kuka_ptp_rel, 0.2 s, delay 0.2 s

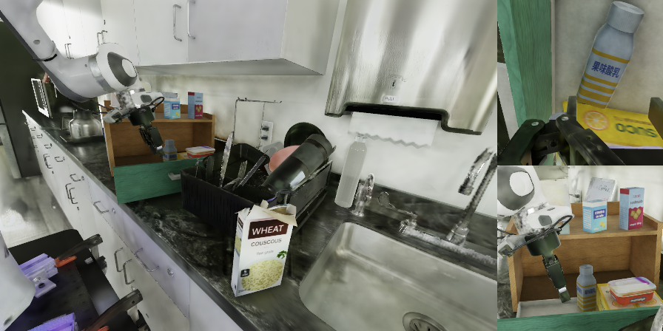R joints 0 -9 29 -147 -23 145 55, 435 192 132, 26 -19 -95, 18 97 -15, 68. Camera 91 -488 352, 75 58 -32, 63 -77 9

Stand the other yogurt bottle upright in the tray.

PTP_REL {A1 -0.01, A2 0.07, A3 0.07, A4 0.04, A5 0.19, A6 -0.01, A7 0.52}
GRIP(67.9)
